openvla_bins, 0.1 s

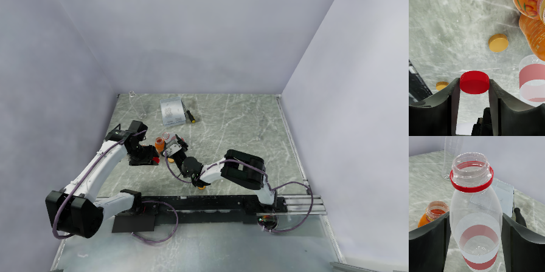R -158 16 787, -52 -81 28, 84 -54 0, 53. L -232 115 776, 4 43 90, -3 -90 44, 32. Camera 855, 2 -52 -85

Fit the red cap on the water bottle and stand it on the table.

128 128 128 128 128 128 105 130 118 120 133 130 127 46
